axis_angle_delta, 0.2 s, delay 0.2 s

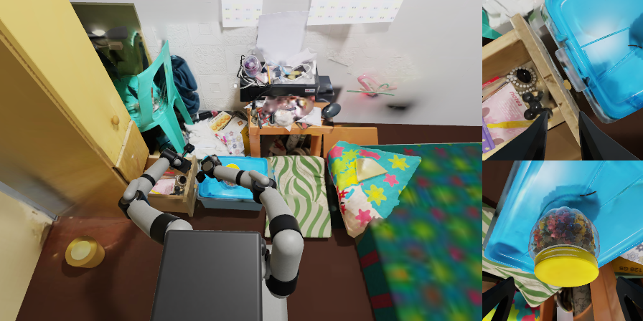R 509 87 164, 19 -31 -93, 83 55 -1, 89. L 536 271 159, 33 -19 -93, -52 -85 -1, 27. Camera -166 -32 1327, 54 1 -84, 3 -100 0

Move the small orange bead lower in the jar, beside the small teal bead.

done
